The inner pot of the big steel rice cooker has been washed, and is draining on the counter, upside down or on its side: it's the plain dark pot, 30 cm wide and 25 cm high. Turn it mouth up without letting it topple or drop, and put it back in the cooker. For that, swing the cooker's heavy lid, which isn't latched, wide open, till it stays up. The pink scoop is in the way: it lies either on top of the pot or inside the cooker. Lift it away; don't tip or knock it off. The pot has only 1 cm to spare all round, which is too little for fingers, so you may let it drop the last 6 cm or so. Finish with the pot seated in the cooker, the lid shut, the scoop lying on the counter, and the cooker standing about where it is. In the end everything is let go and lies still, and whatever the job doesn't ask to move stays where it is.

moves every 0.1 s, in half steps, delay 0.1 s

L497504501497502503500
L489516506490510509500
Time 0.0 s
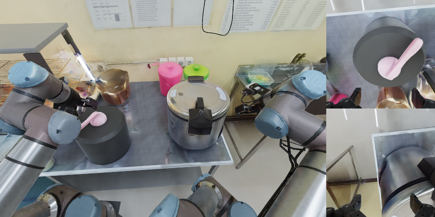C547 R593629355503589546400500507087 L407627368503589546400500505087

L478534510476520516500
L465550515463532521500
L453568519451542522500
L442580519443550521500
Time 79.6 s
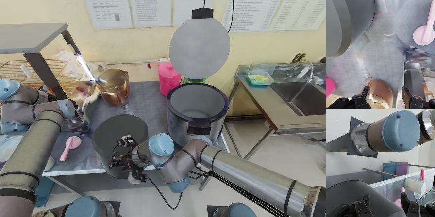C547 R443666311433574507426433495059 L370648387514582555402519496060

L415490368551494533500
L436494381544494530500
L453496401535496526500
L468498427524496519500
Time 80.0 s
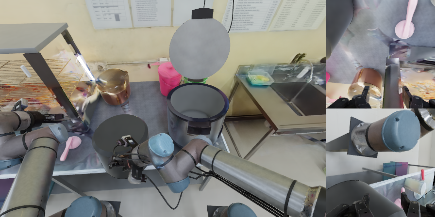C547 R443666311433574507426433495059 L359646371503569572400507497060

L481500453514498513500
L489502471508498508500
L494502484
L497502492
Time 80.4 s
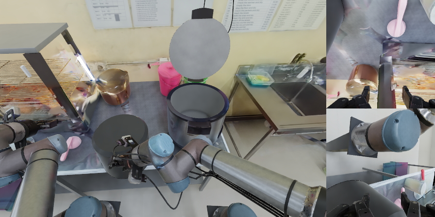C547 R443666311433574507426433495059 L356646364498563577400501496060

L498502495
hold
hold
hold
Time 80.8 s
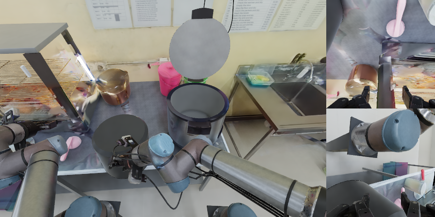C547 R443666311433574507426433495059 L355646363497563578400500496060

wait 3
R499502497497498501500
R496506489492496503500
R492510477483494508500
R490516463476490511500
R487518449464488517500
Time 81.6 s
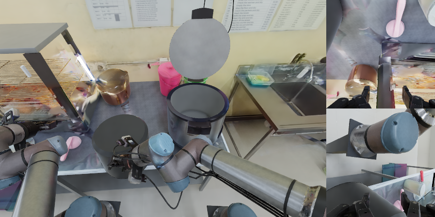C547 R442666310432573504427432496059 L355646363497563578400500496060

R486516437454486521500
R483508427444484528500
R484494426437484534500
R486478426431484540500
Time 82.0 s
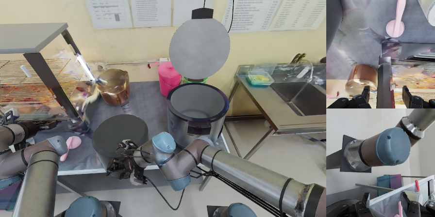C547 R441668303426566488433426504059 L355646363497563578400500496060

R490458432426486545500
R493440445424488550500
R501422461422492554500
R509408480423496558500
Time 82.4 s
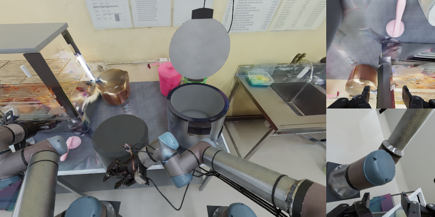C547 R439664294417545466446419524059 L355646363497563578400500496060

R518396499425500559500
R526392520428504561500
R534390537432508558500
R540396550439510556500
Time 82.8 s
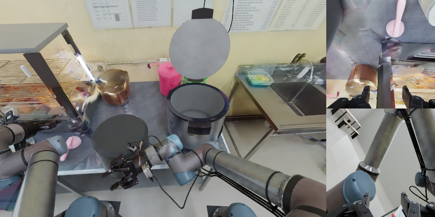C547 R440653292412516456463419546059 L355646363497563578400500496060

R543406556446512551500
R543420556452512545500
R539436552463510536500
R532454542473508528500
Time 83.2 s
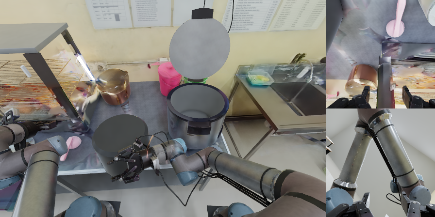C547 R445640299410482461485429568059 L355646363497563578400500496060

R522472529482506516500
R514484517489504510500
R508492508496502505500
R503498503
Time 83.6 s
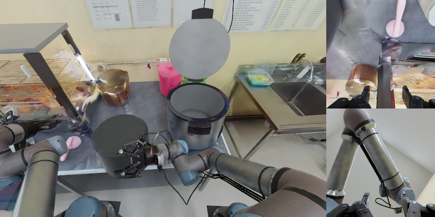C547 R448636302411470465493434575059 L355646363497563578400500496060

hold
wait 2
R500500500497500501500
R498496495489496504500
R495492487478490510500
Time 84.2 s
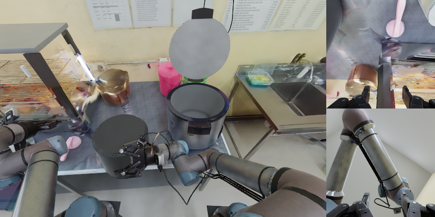C547 R448635303411469466493435575059 L355646363497563578400500496060

R492488479465484515500
R490486474451478522500
R490486472436474527500
R491490475424470530500
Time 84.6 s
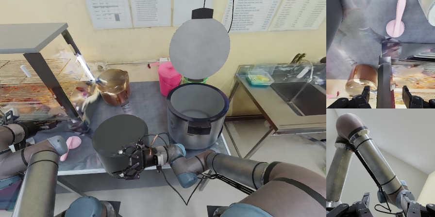C547 R447634301414462465493442581059 L355646363497563578400500496060

R493500482411468534500
R493516491403466534500
R495536502394466533500
R495560511389468531500
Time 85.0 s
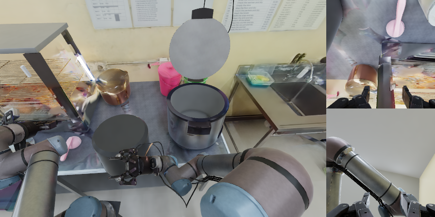C547 R446634298426438473487475596059 L355646363497563578400500496060

R498586519386470527500
R500612524385474524500
R504638526387478521500
R509660524391484516500
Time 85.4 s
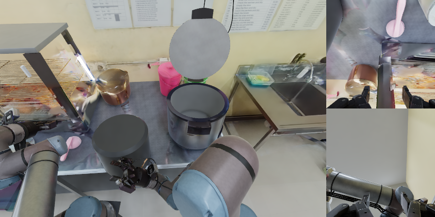C547 R446640300436423495476513596059 L355646363497563578400500496060

R514674519397488512500
R520682515405492507500
R525680508415496505500
R529670504425500502500
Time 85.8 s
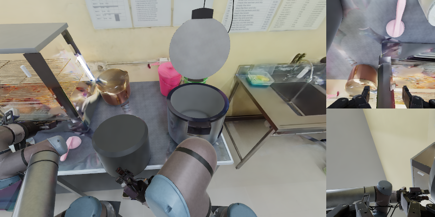C547 R447659303441424526468552579059 L355646363497563578400500496060

R531652498436502501500
R529626497450502500500
R524594495463502499500
R515560496478500499500
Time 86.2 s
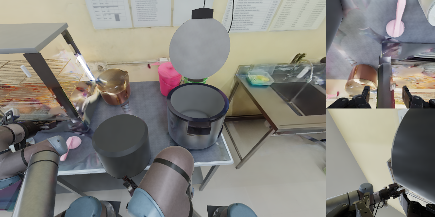C547 R450679304441435548468573560059 L355646363497563578400500496060

R509534495487500499500
R503516497
R501506498
hold
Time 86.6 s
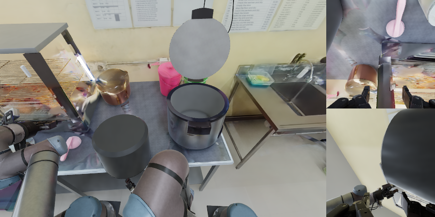C547 R452686304441440554469579553059 L355646363497563578400500496060

hold
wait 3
R498510506499504502500
R495540522495514502500
R489586541489528500500
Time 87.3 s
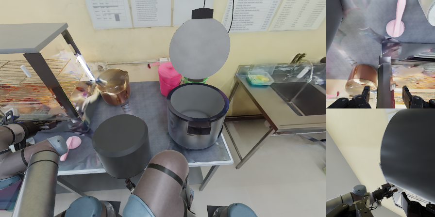C547 R452687304441440555469579552059 L355646363497563578400500496060

R489634556483540499500
R492672560478550495500
R497686553476550494500
R500664539481542494500
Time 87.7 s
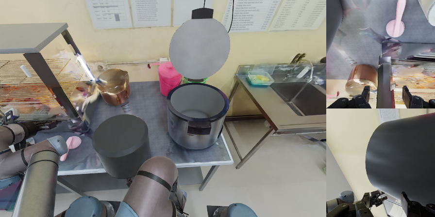C547 R451701310450444566476582551059 L355646363497563578400500496060

R503618523486530496500
R503574512491518496500
R504540506496510498500
R503520503
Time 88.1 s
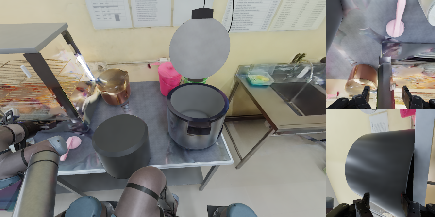C547 R451716313459450576485586548059 L355646363497563578400500496060

R501508503
R499504502
hold
hold
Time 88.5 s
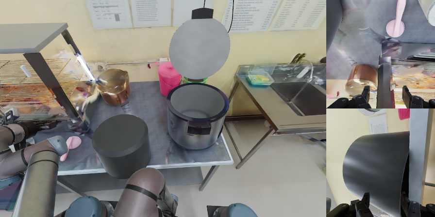C547 R451718313460451577486587548059 L355646363497563578400500496060

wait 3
R495498511
R491498522
R486498533
R481496540
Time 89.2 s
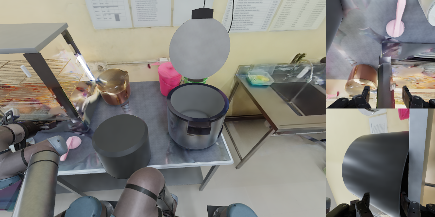C547 R451718314460450577486586548059 L355646363497563578400500496060

R479496543
R479496543
R482490538
R484484532
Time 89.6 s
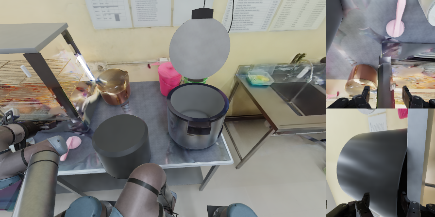C547 R448718319460450577486586548059 L355646363497563578400500496060

R488476523
R492472514
R495464511504500502488
R499458508509500504488
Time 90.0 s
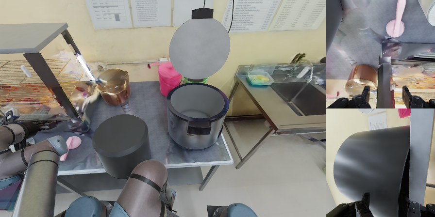C547 R447716322460450577486586549059 L355646363497563578400500496060

R499460506512500503488
R501458509515500504490
R498454510517500505482
R499452513517500505486
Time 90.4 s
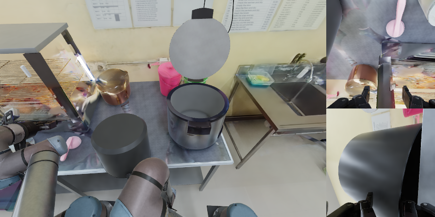C547 R446711323460447575485584552047 L355646363497563578400500496060

R498450514519500506486
R498450514519500506486
R497450516519500506481
R497450518519500506486
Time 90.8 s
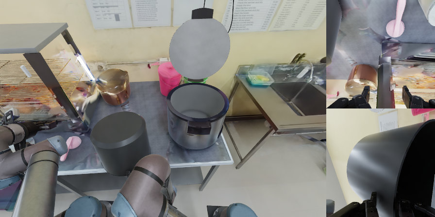C547 R446707324461441571484580557033 L355646363497563578400500496060

R495450522517500505486
R495450522517500505486
R494452524517502505494
R496462520514502504500
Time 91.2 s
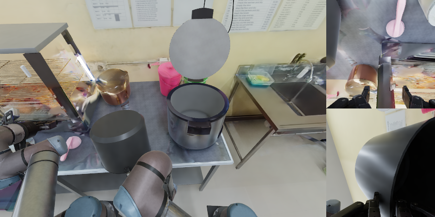C547 R446701327463435566482575564023 L355646363497563578400500496060

R498472514510502502477
R501482509506500501478
R499490506504500502480
R500494504502500501480
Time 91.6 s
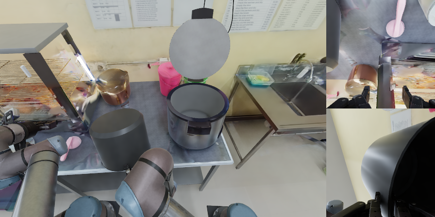C547 R445697329464431563481572567020 L355646363497563578400500496060

R501496503502500501480
hold
hold
hold
